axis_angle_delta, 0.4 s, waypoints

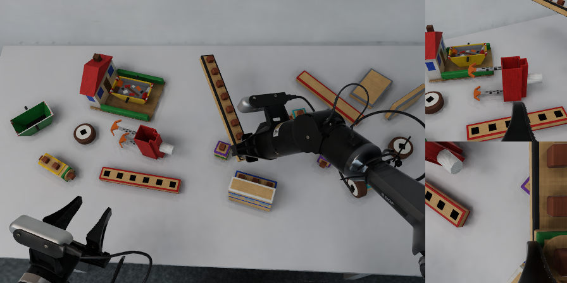R 309 -33 137, 23 46 -86, 33 -86 -38, 30. L 164 243 210, 89 -31 -33, -35 -93 -8, 50. Camera 1 -6 849, 41 6 -91, 1 -100 -6

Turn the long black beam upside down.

right position: -5.2 6.2 7.8; rotation: 0.72 0.47 -0.52 28.9; gripper: 0.0
left position: -1.3 -3.2 4.5; rotation: 0.58 -0.31 -0.76 21.7; gripper: 4.9
